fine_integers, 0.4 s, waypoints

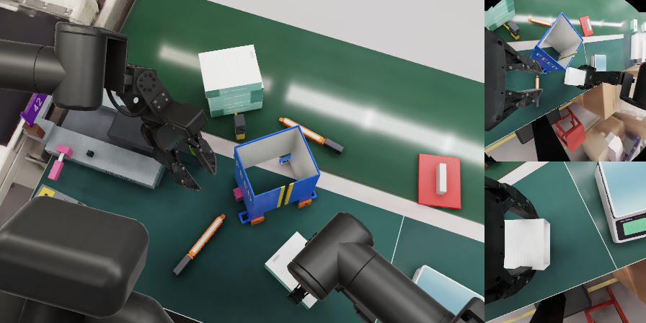R 234 -307 47, 0 0 -100, -90 43 0, 98. L 320 -40 235, -27 -54 -79, -94 33 9, 41. Camera 51 -217 1200, 32 11 -94, 34 -94 0
23377,-30748,4674,-16724,26590,17,9763,32011,-3983,23542,14904,-20464,3947,4077

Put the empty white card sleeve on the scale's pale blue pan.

23617,-34852,5221,-13744,28286,-34,9282,28072,-3758,22177,17438,-17463,3634,4114
